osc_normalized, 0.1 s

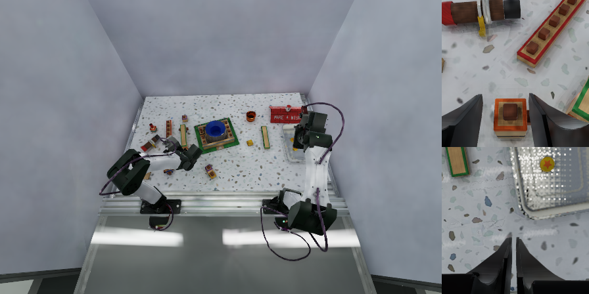R 242 -355 204, 64 -8 -77, -13 -99 1, 3. L 277 273 79, 68 70 -23, 72 -70 0, 39. Camera -208 -47 932, 51 5 -86, 1 -100 -5

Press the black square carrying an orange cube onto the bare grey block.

[0.000, 0.000, 0.000, 0.000, 0.000, 0.000, 0.91, -0.003, 0.009, -0.006, 0.009, 0.008, 0.004, 0.08]
